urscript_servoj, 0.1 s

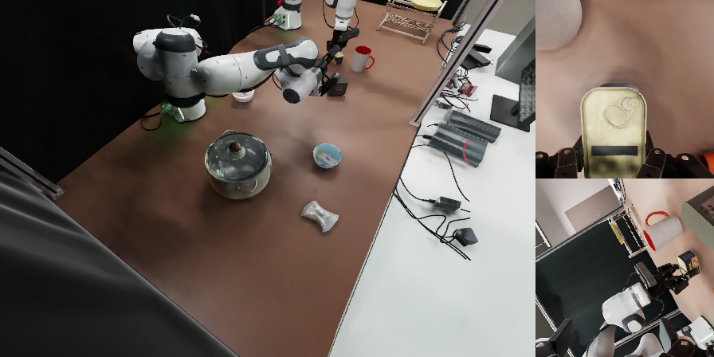R joints -50 73 81 -124 50 158 -16, 527 -107 257, 2 100 -2, -48 -1 -87, 88. L joints -40 17 9 -138 -6 155 3, 431 277 37, 0 -1 -100, -50 -86 0, 57. Camera 836 -1125 857, -29 46 -84, 85 53 0
servoj([-0.8709, 1.2727, 1.4131, -2.1620, 0.8684, 2.7556, -0.2747]) # right
rq_move(0) # right
servoj([-0.7061, 0.2900, 0.1536, -2.4112, -0.0970, 2.6972, 0.0597]) # left
rq_move(92) # left

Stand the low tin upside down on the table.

servoj([-0.6229, 0.1093, 0.0889, -2.4441, -0.3384, 2.6155, 0.2678]) # left
rq_move(209) # left
